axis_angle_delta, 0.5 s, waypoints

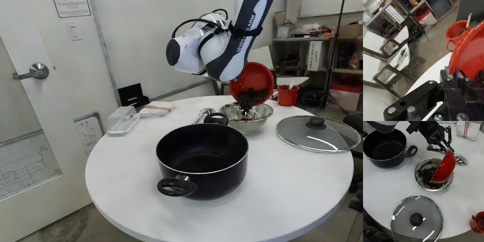R 638 -182 215, -6 -93 -35, -75 27 -60, 5. Camera 234 529 400, 66 -62 -42, -72 -69 -12

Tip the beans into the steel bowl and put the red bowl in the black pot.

position: 0.8 2.4 0.5; rotation: -0.97 -0.24 0.03 15.2; gripper: 0.0
